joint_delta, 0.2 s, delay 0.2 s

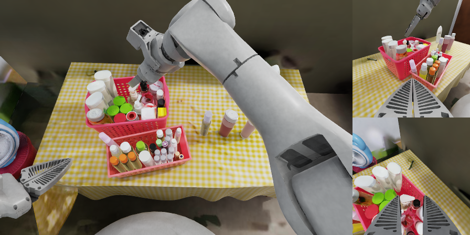R joints 10 -21 -50 -67 24 -62 36, 715 -16 197, 38 45 -81, 76 -65 0, 59. L joints 79 32 -16 -130 -14 38 -43, 460 183 162, 62 -58 -53, -68 -73 0, 0. Base. Camera 273 -111 716, 48 -3 -88, -8 -100 -1

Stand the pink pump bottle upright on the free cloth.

R520532483538493510508502
